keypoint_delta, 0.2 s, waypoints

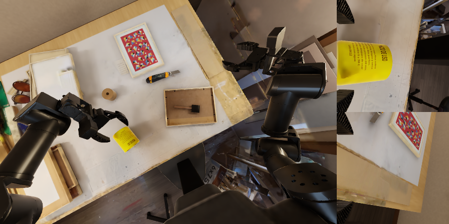R 291 555 349, -61 57 55, 66 -1 75, 105. L -237 600 -37, 43 77 -47, -74 1 -67, 105. Camera 701, 0 99 11, 100 0 0

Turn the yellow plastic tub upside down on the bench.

L495507499501498501495501494
